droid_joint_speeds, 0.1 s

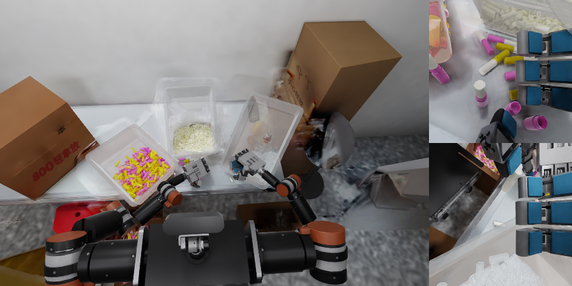R joints 122 -82 63 83 -133 26 -7, 439 -188 178, -23 29 -93, -97 -9 21, 3, tips -99 -73 130, -85 -89 119, -55 -96 105, -30 -110 99. L joints -118 -104 -43 59 151 16 52, 511 38 31, 32 44 -84, 86 -50 7, 11, tips -101 72 131, -87 96 123, -57 104 113, -31 116 104. Camera -103 -37 1370, 53 -4 -84, -5 -100 1

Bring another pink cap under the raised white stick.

[0.00, 0.00, 0.00, 0.00, 0.00, 0.00, 0.00, 0.98, 0.000, 0.000, 0.000, 0.000, 0.000, 0.000, 0.000, 0.000, 0.000, 0.000, 0.000, 0.000, 0.13, -0.02, -0.17, 0.48, 0.42, 0.43, -0.24, 0.93, 0.000, 0.000, 0.000, 0.000, 0.000, 0.000, 0.000, 0.000, 0.000, 0.000, 0.000, 0.000]
